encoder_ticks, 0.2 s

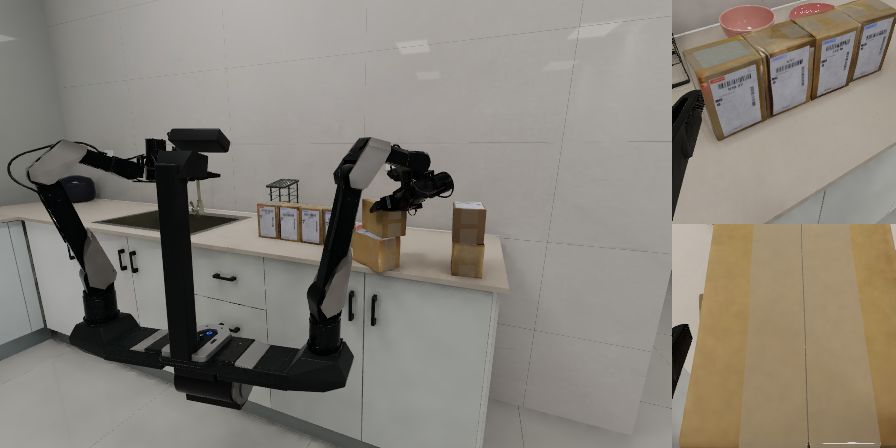R joints -50 103 -91 65 63 -75, 303 -469 182, 75 50 -43, 55 -84 -1, 106. L joints -30 73 -53 -17 -11 3, 293 130 284, 73 -68 -8, -68 -73 -1, 105. Camera -737 -523 371, 95 20 -22, 21 -98 0
1473,3215,1012,2782,2766,1196,106,1704,2879,1446,1854,1918,2087,105

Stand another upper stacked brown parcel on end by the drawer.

1470,3204,1057,2743,2766,1196,106,1704,2879,1446,1854,1918,2087,106
